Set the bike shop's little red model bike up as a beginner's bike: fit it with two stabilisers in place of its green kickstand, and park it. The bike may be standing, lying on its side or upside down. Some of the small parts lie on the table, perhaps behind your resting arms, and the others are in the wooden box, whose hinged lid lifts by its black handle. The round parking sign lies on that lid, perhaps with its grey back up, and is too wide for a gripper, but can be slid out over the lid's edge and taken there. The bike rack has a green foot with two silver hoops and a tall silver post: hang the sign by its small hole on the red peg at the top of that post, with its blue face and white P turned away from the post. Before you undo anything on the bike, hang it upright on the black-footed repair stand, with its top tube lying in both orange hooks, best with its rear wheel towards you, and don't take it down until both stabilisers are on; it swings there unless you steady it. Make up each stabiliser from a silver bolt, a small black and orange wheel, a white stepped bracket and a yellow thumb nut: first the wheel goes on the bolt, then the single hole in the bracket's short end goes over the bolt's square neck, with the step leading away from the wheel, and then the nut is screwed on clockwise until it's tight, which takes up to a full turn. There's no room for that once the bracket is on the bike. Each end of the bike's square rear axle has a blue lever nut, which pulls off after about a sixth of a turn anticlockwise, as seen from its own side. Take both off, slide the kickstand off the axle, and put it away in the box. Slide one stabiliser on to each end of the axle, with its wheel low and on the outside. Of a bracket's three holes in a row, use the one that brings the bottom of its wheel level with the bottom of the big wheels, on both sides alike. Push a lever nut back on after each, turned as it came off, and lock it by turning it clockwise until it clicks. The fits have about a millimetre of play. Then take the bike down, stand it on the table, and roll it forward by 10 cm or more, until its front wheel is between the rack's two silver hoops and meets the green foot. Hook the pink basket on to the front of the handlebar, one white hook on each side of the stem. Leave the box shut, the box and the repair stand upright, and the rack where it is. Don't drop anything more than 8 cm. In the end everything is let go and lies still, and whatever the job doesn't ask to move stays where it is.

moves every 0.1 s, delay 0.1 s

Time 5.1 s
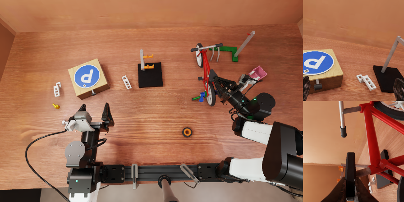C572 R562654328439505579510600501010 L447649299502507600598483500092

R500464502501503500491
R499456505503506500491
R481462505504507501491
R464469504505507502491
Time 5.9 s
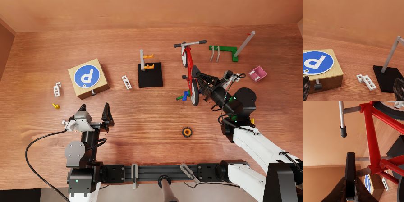C572 R537646327440509580505600493010 L447649299502507600598483500092

R461472511507510505491
R463470513508509505491
R468466513510508505491
R471463512511507505491
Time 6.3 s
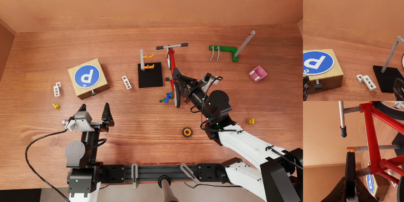C572 R523647327442510581504599490010 L447649299502507600598483500092

R476464511510506505491
R479466510509505505491
R480467508509504505491
R480468506509502505491
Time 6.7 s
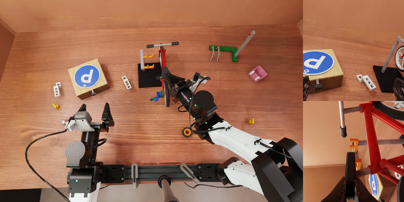C572 R513646327444509582504600491010 L447649299502507600598483500092

R486468506509502505491
R493468507509502505491
R498467507509502505491
R499467507509502505491
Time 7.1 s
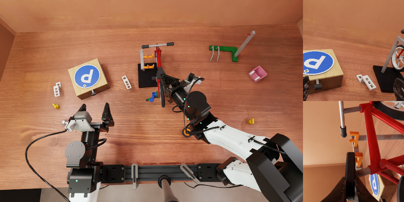C572 R509647327444509582504600491010 L447649299502507600598483500092

R498467507509501505491
R498467507509501505491
R498471505508501504491
R500482503505501502491
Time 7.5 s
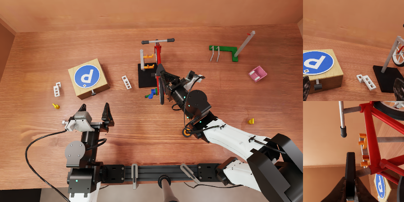C572 R509641329445503583500600497010 L447649299502507600598483500092

R501492500
R501495499
R501495498
R500496498
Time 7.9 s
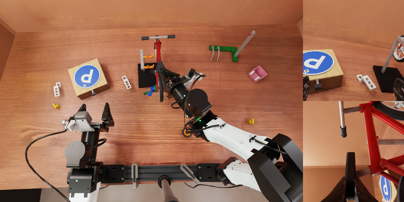C572 R509640329445502584500600498010 L447649299502507600598483500092

R500496498
R500497499
R500498499
hold
hold
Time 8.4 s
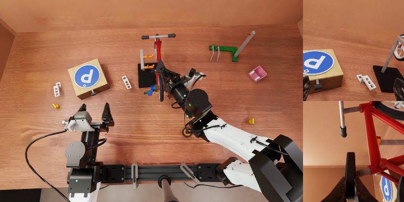C572 R509639329445501584500600499010 L447649299502507600598483500092

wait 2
R497499499
R493498500501501500491
R490497500
R489497501
R490499503
